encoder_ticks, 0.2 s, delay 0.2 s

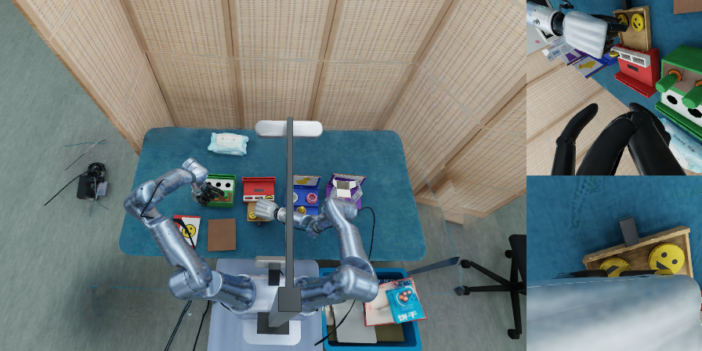R joints 82 -104 -13 -68 -66 48 -28, 369 34 18, 0 0 -100, 26 96 0, 13, tips -5 100 108, -24 111 137, -25 80 84, -39 82 69, -57 80 62. L joints -71 -49 -18 -84 -115 54 77, 389 224 187, 36 -80 -48, 26 58 -77, 36, tips 28 91 118, 56 120 141, 46 80 85, 53 84 62, 67 80 48. Camera -134 30 1366, 47 1 -88, 3 -100 0
2979,868,1896,1270,1295,2589,1731,13,-5,100,108,-24,111,137,-25,80,84,-39,82,69,-57,80,62,1235,1487,1839,1095,744,2663,2919,36,28,91,118,56,120,141,46,80,85,53,84,62,67,80,48

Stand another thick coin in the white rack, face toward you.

2997,846,1899,1327,1284,2564,1779,11,-5,100,108,-24,111,137,-25,80,84,-39,82,69,-57,80,62,1235,1487,1839,1095,744,2663,2919,34,28,91,118,56,120,141,46,80,85,53,84,62,67,80,48
